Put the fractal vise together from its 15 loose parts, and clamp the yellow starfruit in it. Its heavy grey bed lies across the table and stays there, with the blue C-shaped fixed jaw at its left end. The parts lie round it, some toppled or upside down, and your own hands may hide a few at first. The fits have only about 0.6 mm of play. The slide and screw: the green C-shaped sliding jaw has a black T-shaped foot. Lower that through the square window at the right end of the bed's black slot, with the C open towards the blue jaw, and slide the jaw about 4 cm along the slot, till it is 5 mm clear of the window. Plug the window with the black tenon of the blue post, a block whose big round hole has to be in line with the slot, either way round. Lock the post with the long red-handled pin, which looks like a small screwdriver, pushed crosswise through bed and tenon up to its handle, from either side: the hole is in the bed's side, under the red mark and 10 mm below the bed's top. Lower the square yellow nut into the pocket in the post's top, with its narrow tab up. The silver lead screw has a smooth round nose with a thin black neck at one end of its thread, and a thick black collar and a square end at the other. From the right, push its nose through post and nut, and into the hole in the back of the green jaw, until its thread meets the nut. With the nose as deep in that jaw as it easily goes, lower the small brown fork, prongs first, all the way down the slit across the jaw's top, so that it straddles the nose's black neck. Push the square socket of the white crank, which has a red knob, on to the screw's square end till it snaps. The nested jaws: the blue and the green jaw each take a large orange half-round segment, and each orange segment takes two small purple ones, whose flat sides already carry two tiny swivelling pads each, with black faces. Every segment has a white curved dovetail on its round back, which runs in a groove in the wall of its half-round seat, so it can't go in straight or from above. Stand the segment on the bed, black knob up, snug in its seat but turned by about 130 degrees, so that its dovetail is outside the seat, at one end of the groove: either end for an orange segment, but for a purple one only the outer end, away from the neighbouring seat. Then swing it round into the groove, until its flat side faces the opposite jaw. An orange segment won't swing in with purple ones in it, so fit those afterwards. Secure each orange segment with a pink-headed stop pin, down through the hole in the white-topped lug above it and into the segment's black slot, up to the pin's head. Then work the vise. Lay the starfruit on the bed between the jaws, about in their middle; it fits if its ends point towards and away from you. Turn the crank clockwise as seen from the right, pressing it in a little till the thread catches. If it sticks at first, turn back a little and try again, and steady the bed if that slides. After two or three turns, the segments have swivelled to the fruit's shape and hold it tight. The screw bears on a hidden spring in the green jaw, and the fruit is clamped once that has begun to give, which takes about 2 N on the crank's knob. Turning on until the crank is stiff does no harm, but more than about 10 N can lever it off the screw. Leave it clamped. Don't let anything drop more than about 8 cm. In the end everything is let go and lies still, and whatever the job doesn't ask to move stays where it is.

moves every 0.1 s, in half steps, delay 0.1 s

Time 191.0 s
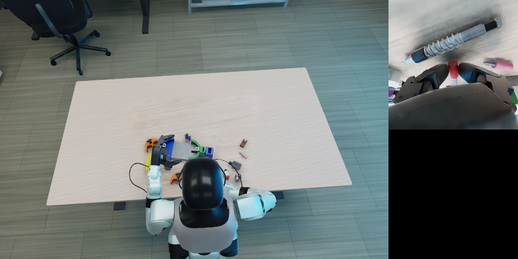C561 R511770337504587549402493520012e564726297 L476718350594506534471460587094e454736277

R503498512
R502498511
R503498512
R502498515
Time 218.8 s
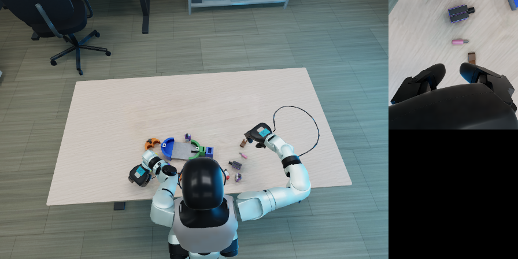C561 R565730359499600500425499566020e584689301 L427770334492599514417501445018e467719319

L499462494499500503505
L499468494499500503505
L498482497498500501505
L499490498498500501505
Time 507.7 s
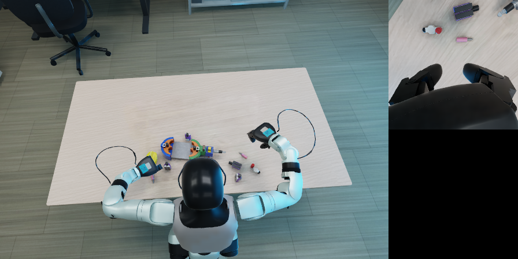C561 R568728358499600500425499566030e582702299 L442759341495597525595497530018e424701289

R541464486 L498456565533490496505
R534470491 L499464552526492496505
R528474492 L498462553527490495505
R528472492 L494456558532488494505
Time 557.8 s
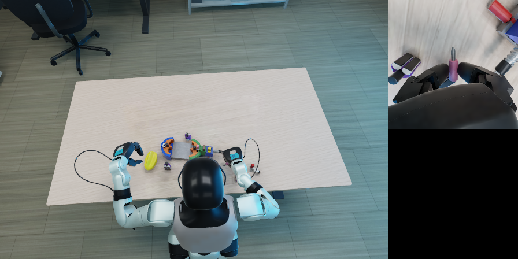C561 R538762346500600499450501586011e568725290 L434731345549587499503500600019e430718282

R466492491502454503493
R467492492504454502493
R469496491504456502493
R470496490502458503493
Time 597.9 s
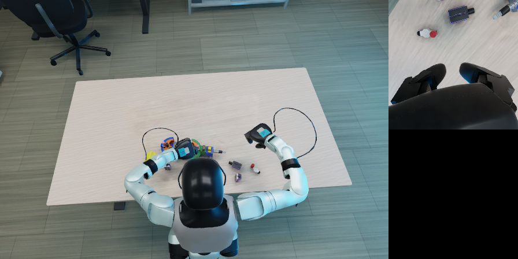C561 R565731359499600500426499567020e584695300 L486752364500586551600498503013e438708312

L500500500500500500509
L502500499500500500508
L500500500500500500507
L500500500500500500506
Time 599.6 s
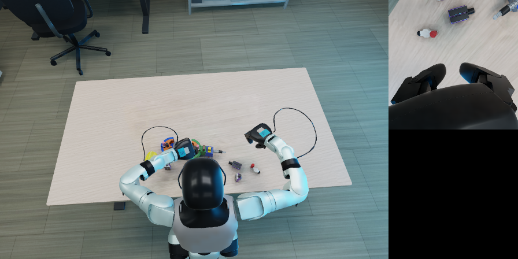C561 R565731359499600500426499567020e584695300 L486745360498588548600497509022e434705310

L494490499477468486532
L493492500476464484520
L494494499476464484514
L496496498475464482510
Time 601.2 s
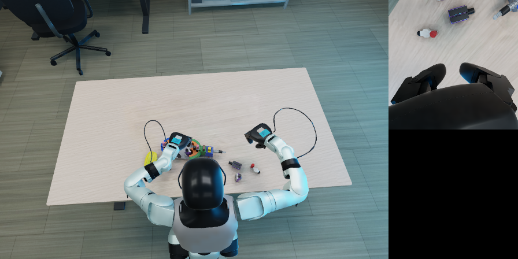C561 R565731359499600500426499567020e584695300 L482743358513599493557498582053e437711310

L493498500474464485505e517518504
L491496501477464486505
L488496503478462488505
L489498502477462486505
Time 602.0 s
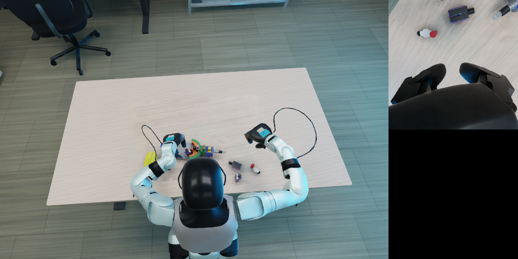C561 R565731359499600500426499567020e584695300 L480744357537590475519520596053e442715312

L493500500475464487505
L493504500475464487505
L493514500477466486505
L493524500478466488505
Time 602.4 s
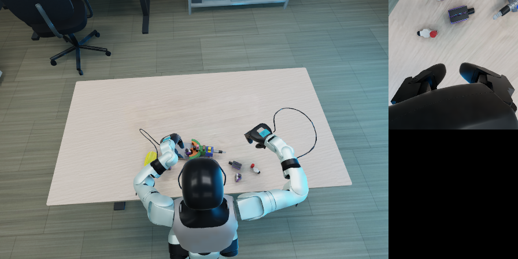C561 R565731359499600500426499567020e584695300 L479744357550582471500533594053e445715313

L496538500483474492505
L496546500488482496505
L494538501494492499505
L495530503500498500505
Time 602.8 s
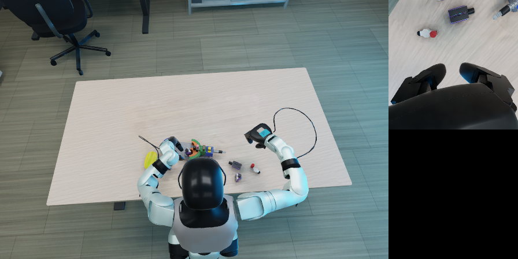C561 R565731359499600500426499567020e584695300 L479751356559576471488544589053e448719313

L499526503503500501505
L501524502501502502505
L501520502501502502505
L499518503501502502505
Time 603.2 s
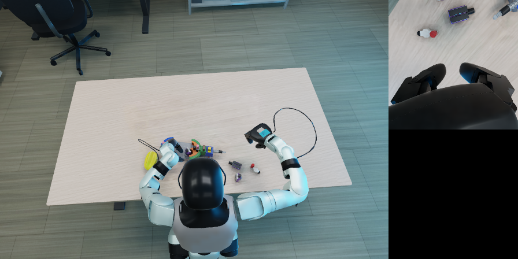C561 R565731359499600500426499567020e584695300 L478755356559575471488544589053e449721311

L501518502501502502505
L501514502501502502505
L503514501501502502505
L502514499501502502505
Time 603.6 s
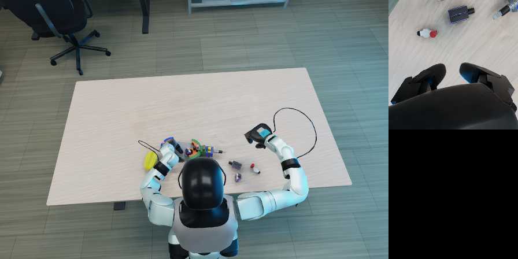C561 R565731359499600500426499567020e584695300 L478758356559575471487544589053e449722311

L502508499501502502505
L500504500501502502505
L501502502503502501505
L503502501503502501505
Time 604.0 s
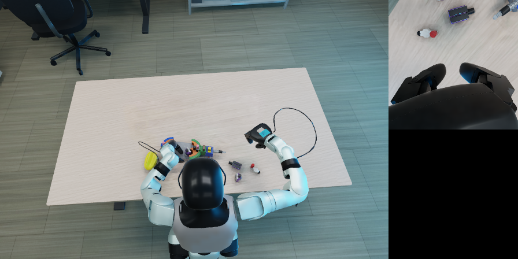C561 R565731359499600500426499567020e584695300 L478759356559575471487544589053e450723310

L503502501501502502505
L509500499501504502505
L513500499501504502505
L518500498503504501505
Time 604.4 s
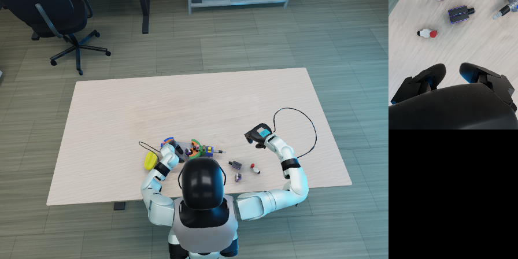C561 R565731359499600500426499567020e584695300 L479760356559575471488544589053e450723310

L516498499504504502505
L514498500504504502505
L512498500504502502505
L513498499504502502505
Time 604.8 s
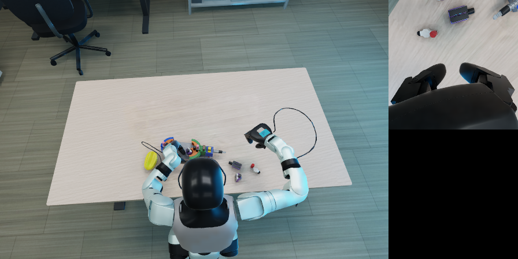C561 R565731359499600500426499567020e584695300 L481760355559575470489544589053e451723310

L513498499504500502505
L515498498501500502505
L515498498501502502505
L517498497503504501505
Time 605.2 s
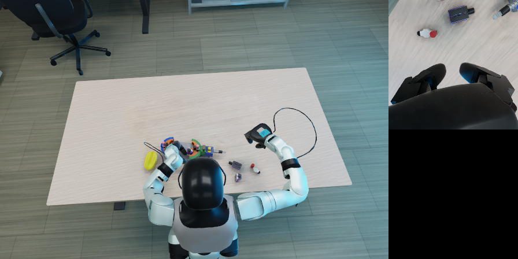C561 R565731359499600500426499567020e584695300 L483760355559576471488543589053e452724311

L515498498503504501505
L513496499502504499505
L507498500
L501498502
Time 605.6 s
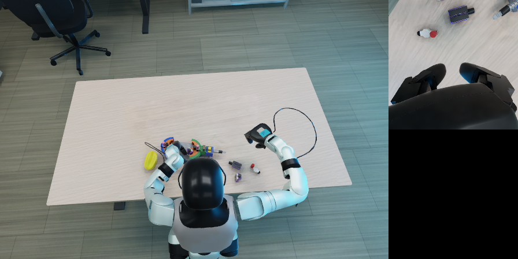C561 R565731359499600500426499567020e584695300 L483760355558577472486543589053e453724311

L498498504
L500498507
L501498513
L503496517
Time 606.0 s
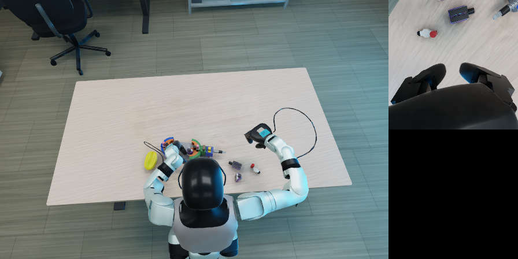C561 R565731359499600500426499567020e584695300 L483760356558576471488543590053e453724311

L508498514
L514498510
L516498507
L517496501
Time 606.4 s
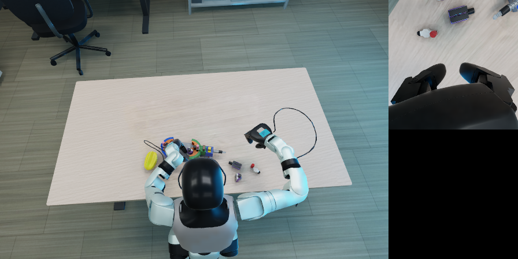C561 R565731359499600500426499567020e584695300 L483760358558576471488543589053e454723312

L521496496
L520496490
L518496487502506499500
L516496483502508496500
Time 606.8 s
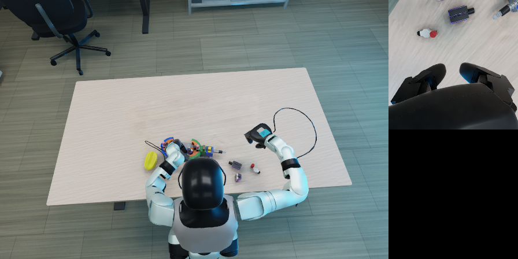C561 R565731359499600500426499567020e584695300 L483760358558577473485543589054e454723312

L513498483501508497500
L513498483501508497500
L513498483501506497500
L515498482501506497500
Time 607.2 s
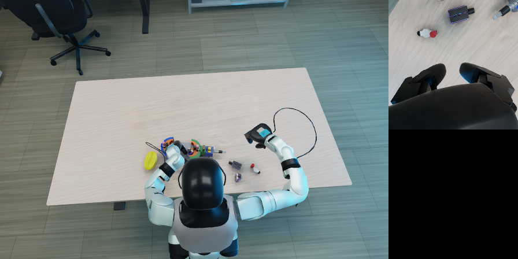C561 R565731359499600500426499567020e584695300 L484760355558577473486542590054e453724311

L515498482501506497500
L515498482499506498500
L515498482
L514500484
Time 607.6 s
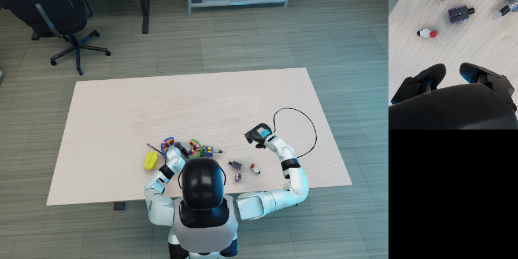C561 R565731359499600500426499567020e584695300 L485760353558576472487542590054e453725310

L510500486
L510500489
L511500491e509512492
L509500495e509510492
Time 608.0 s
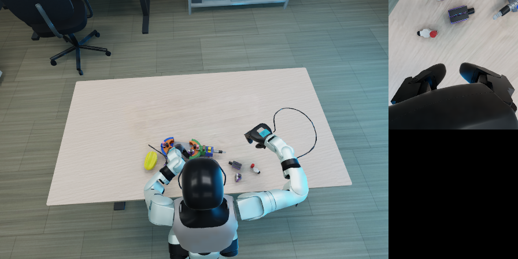C561 R565731359499600500426499567020e584695300 L486760351558576471488543589054e453725309

L504500500
L506500499
L504500500
L504500500
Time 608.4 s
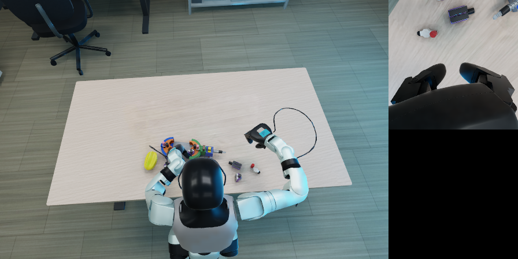C561 R565731359499600500426499567020e584695300 L486760350558576471488543589054e454726308

L504500500
L503498498
hold
hold
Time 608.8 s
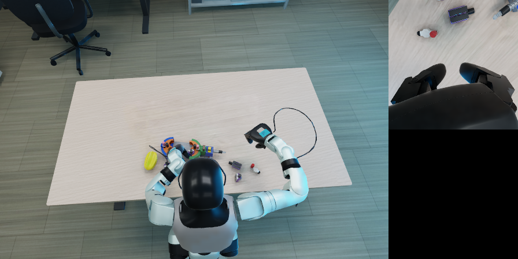C561 R565731359499600500426499567020e584695300 L486760350558577471488543590054e454726308

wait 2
L497498502
L489500502
L486498504
L484498505
L482500509
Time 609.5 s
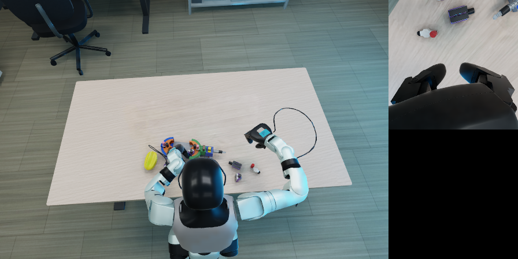C561 R565731359499600500426499567020e584695300 L486760350558576470491543590054e453726308

L479500511
L477502512
L479502511499494503500
L483500515
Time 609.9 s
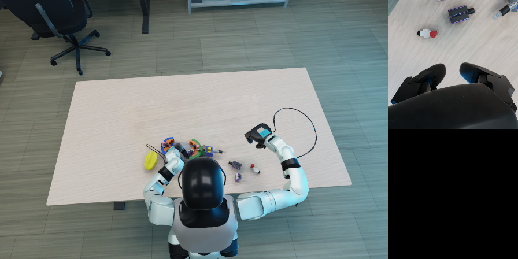C561 R565731359499600500426499567020e584695300 L484760351558576470492543590054e452726308

L485500518
L485500521
L488500522
L488500522
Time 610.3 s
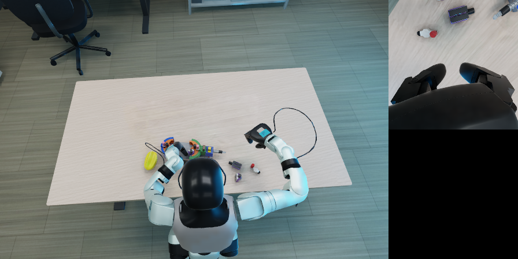C561 R565731359499600500426499567020e584695300 L484759354558576470491542590054e453725309

L489502516
L492502514
L496500517
L498500520
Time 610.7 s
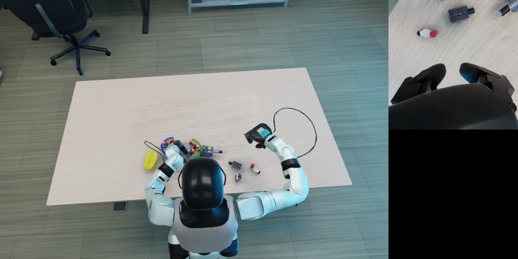C561 R565731359499600500426499567020e584695300 L484760356558576470491543590054e454724311

L497500518
L500500514
L503500512
L505500509
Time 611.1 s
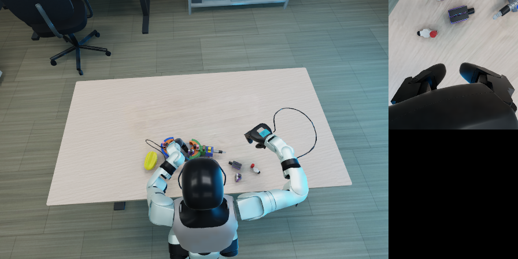C561 R565731359499600500426499567020e584695300 L485759358558576470491542590054e456724312

L503502501
L502502492
L500502488
L500502486
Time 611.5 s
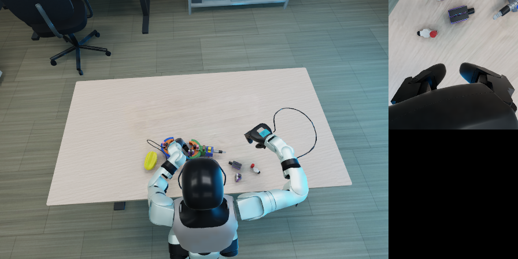C561 R565731359499600500426499567020e584695300 L486759358558577472489542590054e456724313

L498502485
L497502483
L497502480
L498502478
